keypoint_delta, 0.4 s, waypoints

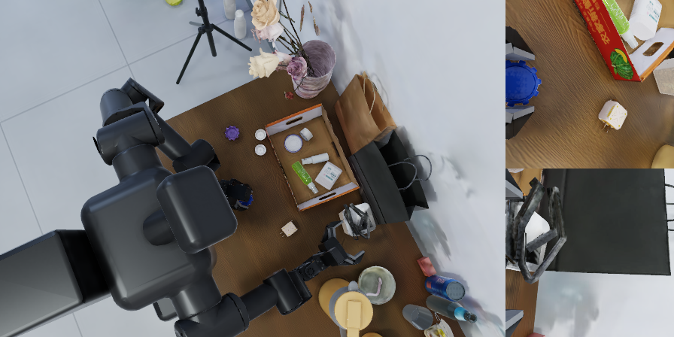R 305 1325 -3, 80 26 54, 56 0 -83, 107. L -49 1429 120, 59 79 -15, -25 0 -97, 53. Camera 1488, -2 99 16, 100 2 0

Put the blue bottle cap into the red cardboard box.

R500500500503500496497500504 L500492502512500539491500460
